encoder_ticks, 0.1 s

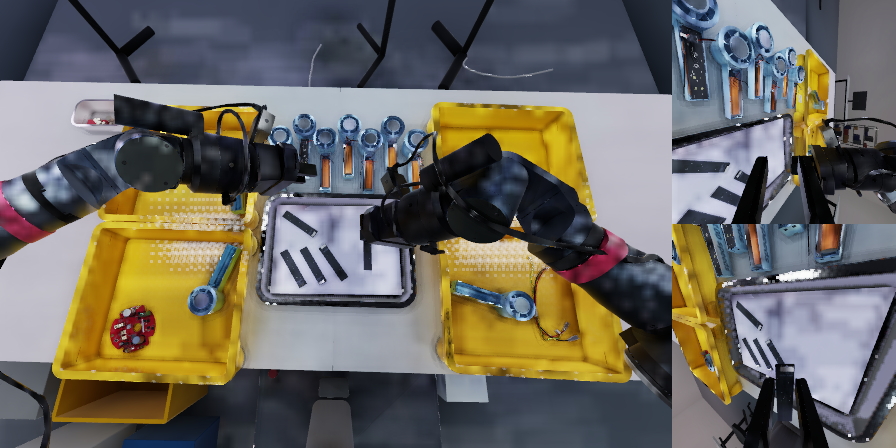R joints -36 -47 37 -110 -63 66 -44, 268 -74 101, -2 51 -86, 2 -86 -51, 19. L joints -45 57 -46 -101 92 33 60, 368 52 167, 23 -77 -60, -2 -62 79, 28. Camera 137 -11 622, 28 1 -96, 3 -100 0
1643,1516,2469,798,1328,2799,1548,19,1536,2701,1530,897,3097,2420,2731,28

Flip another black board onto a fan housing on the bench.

1672,1514,2399,836,1178,2744,1416,0,1660,2677,1632,893,3322,2436,2965,27
